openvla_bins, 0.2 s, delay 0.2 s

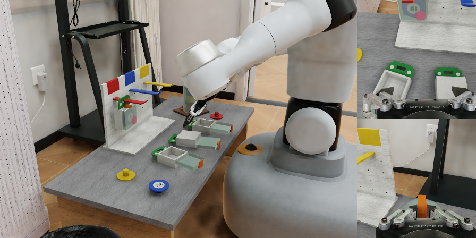R 66 -175 1607, -88 39 27, 11 -39 91, 16. L 31 8 1247, -52 70 48, 31 -37 88, 101. Camera 877, 0 -92 -38

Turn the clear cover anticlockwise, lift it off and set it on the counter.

128 128 128 128 128 128 5 140 129 142 127 130 126 255
